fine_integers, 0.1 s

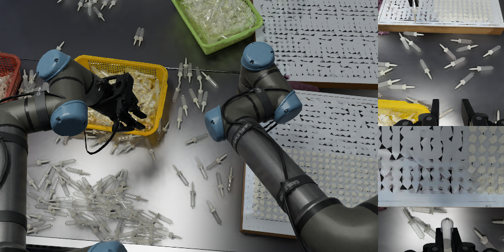R 553 -140 155, -1 -7 -100, -100 1 1, 12. L 463 166 250, 0 -57 -82, -100 0 1, 29. Camera -24 -5 1273, 43 3 -90, 8 -100 0
55318,-13961,15502,21692,-21900,689,1221,46261,16607,25032,18819,-18702,5760,2933

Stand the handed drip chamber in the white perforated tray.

59011,-18481,15423,19492,-19895,4332,0,45157,23830,26997,18441,-18373,6235,3002
